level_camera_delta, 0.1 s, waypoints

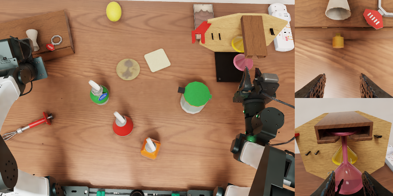R 313 691 320, 6 1 100, 100 0 -6, 30. L -370 776 373, -12 83 55, 97 -3 25, 41. Camera 869, 0 95 32, 100 0 0

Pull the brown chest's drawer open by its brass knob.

R501499501501500500499 L490502516503499503499
